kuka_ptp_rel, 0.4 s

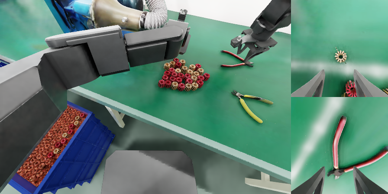R joints -94 42 113 -58 -14 74 5, 628 -399 57, 2 -9 -100, 97 23 0, 45. L joints 67 0 -83 76 64 55 -53, 671 -101 64, 60 -20 -78, -33 -94 -1, 47. Torso joints 120. Base. Camera 220 24 407, 50 0 -87, 1 -100 0

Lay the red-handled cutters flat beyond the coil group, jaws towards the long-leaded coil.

R: PTP_REL {A1 -0.13, A2 0.55, A3 0.80, A4 -1.74, A5 0.55, A6 -0.10, A7 1.86}
R: GRIP(44.7)
L: PTP_REL {A1 0.55, A2 1.18, A3 0.21, A4 -2.04, A5 0.51, A6 -0.49, A7 -0.51}
L: GRIP(47.9)
